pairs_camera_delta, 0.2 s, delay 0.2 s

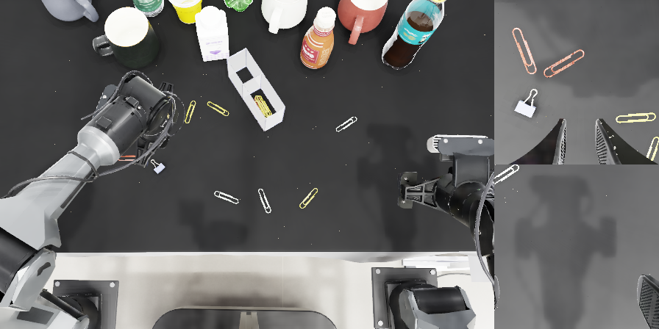R 302 27 757, 1 -18 98, 100 0 -1, 98. L -160 -60 851, -8 10 99, 31 -94 12, 20. Camera 893, 0 -24 -97

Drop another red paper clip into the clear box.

R: position x=+0 y=+0 z=+0 grip=+1 | L: position x=-50 y=+27 z=+9 rotation rx=-4.6 ry=-3.0 rz=-11.9 grip=+1
